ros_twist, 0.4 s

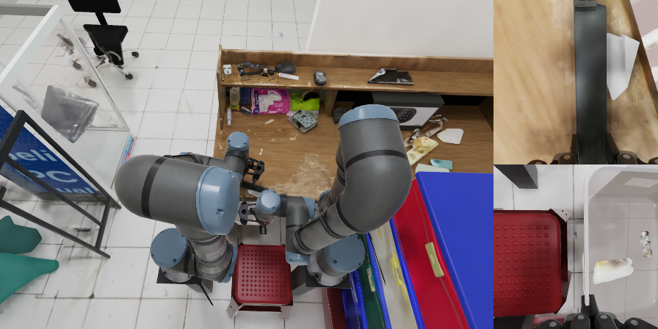R 176 -34 -53, 10 1 -100, 100 0 10, 3. L 335 63 18, 2 -2 -100, -95 32 -2, 27. Camera -191 44 1034, 52 -1 -86, 2 -100 2

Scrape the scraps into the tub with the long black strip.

right_twist: {linear: {x: 0.000, y: 0.000, z: 0.000}, angular: {x: 0.00, y: 0.00, z: 0.00}}
right_gripper: {position: 0.000}
left_twist: {linear: {x: -0.053, y: 0.013, z: -0.001}, angular: {x: -0.01, y: 0.01, z: 0.07}}
left_gripper: {position: 0.000}
